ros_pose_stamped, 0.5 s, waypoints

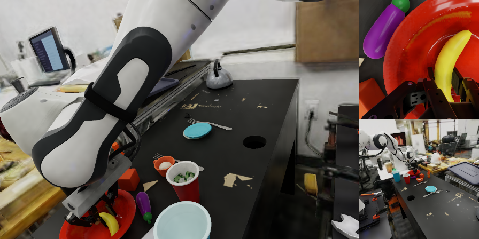R 661 357 21, 1 -9 -100, 11 99 -9, 29. Camera 231 542 445, 53 -71 -46, -84 -49 -22
pose: {position: {x: 0.6609, y: 0.3573, z: 0.0213}, orientation: {x: 0.055, y: 0.997, z: -0.047, w: 0.008}}
gripper: {position: 0.0286}

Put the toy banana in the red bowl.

pose: {position: {x: 0.6593, y: 0.3547, z: 0.0285}, orientation: {x: 0.058, y: 0.997, z: -0.053, w: 0.011}}
gripper: {position: 0.0285}
